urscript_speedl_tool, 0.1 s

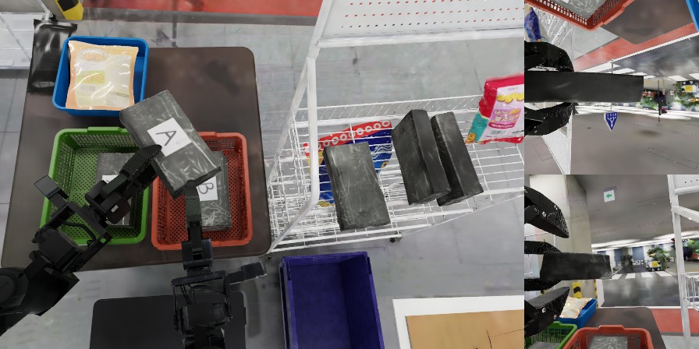R -87 677 205, -16 3 99, -8 100 -5, 80. L -158 682 275, 61 11 79, 8 -99 8, 48. Camera 867, 8 94 33, 100 -9 0

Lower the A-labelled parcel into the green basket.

speedl(in_tool([0.106, 0.010, -0.047, 0.09, 0.07, -0.05]), a=5) # right
rq_move(52) # right
speedl(in_tool([0.039, -0.048, -0.033, 0.12, -0.21, 0.05]), a=5) # left
rq_move(244) # left
